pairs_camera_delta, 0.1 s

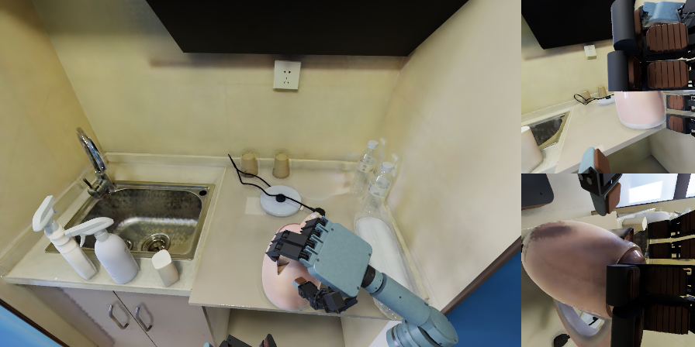R 62 199 526, -37 50 78, 54 80 -26, 55, tips -74 -69 111, -85 -134 118, -63 -148 116, -14 -81 61, 6 -92 53. L -59 342 491, -16 -48 86, 98 -17 8, 93, tips -76 62 115, -96 168 113, -72 181 110, -12 82 60, 8 92 53. Base. Camera 686, 0 -78 -63

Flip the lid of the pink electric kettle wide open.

R: position x=+3 y=+2 z=+5 rotation rx=+0.0 ry=-0.6 rz=-0.2 grip=+1 thumb thumb_x=+0 thumb_y=+1 thumb_z=+0 middle middle_x=-1 middle_y=-3 middle_z=+0 ring ring_x=+0 ring_y=+0 ring_z=+0 little little_x=+0 little_y=+0 little_z=+0 | L: position x=+0 y=+0 z=+0 grip=+3 thumb thumb_x=+0 thumb_y=+1 thumb_z=+0 index index_x=+0 index_y=+0 index_z=+0 middle middle_x=+0 middle_y=+0 middle_z=+0 ring ring_x=+0 ring_y=+0 ring_z=+0 little little_x=+0 little_y=+0 little_z=+0 | base forward=+0 left=+0 turn_left=+0.0
